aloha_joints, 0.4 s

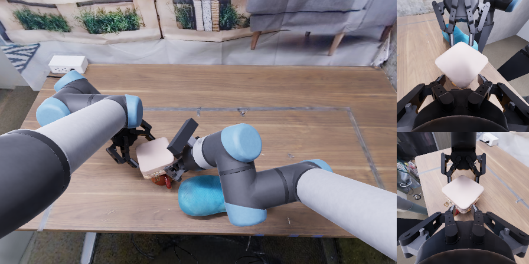R joints -166 -78 128 -167 -62 -42, 456 116 142, 28 55 -79, 89 -46 0, 42. L joints -182 -65 102 -103 -130 124, 502 207 108, -34 -63 -69, -89 46 1, 85. Camera 91 47 795, 58 0 -81, 1 -100 0
[-3.175, -1.137, 1.787, -1.794, -2.274, 2.169, 1.00, -2.905, -1.363, 2.230, -2.906, -1.086, -0.736, 0.50]

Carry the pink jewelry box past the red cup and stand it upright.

[-3.123, -1.158, 1.794, -1.735, -2.250, 2.252, 1.00, -2.816, -1.344, 2.223, -2.972, -1.139, -0.633, 0.49]
